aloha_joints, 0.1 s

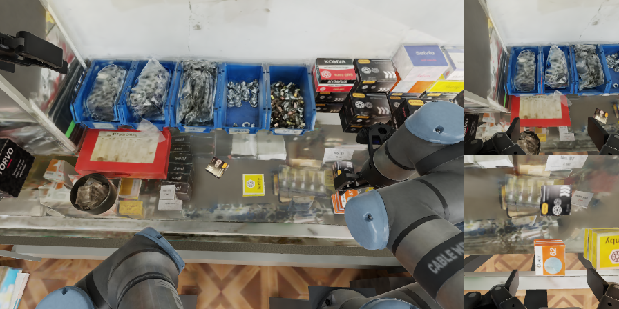R joints -72 -67 -144 -60 90 17, 297 -320 103, -1 0 -100, 0 -100 0, 88. L joints -45 -53 -111 -86 69 42, 376 321 432, 48 -3 -87, -4 -100 1, 88. Camera 58 -10 734, 48 2 -88, 3 -100 -1
[-0.794, -0.921, -1.931, -1.501, 1.205, 0.738, 1.00, -1.263, -1.169, -2.510, -1.039, 1.574, 0.301, 1.00]

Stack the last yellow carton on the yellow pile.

[-0.794, -0.921, -1.931, -1.501, 1.205, 0.738, 1.00, -1.263, -1.167, -2.505, -1.044, 1.574, 0.302, 1.00]
